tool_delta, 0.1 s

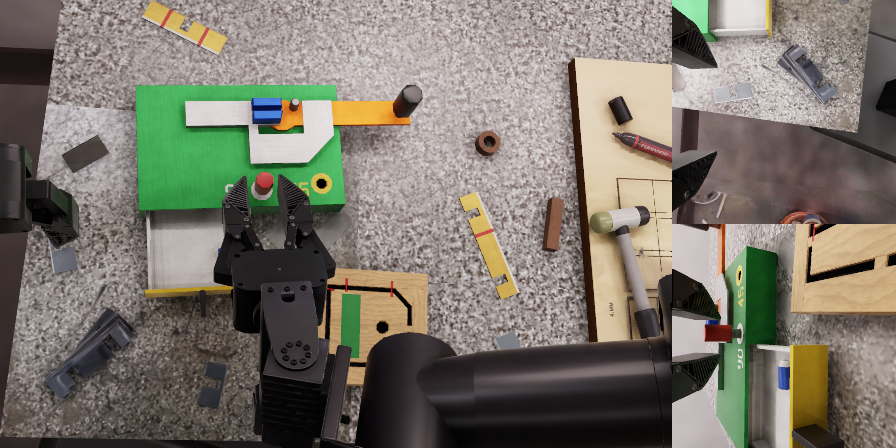R 69 791 224, -6 58 82, -100 0 -8, 31. L -154 738 162, 0 100 0, -100 0 -8, 74. Camera 866, 17 96 24, 98 -18 0

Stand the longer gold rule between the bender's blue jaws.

R478471483498512498501 L500500500500500500501
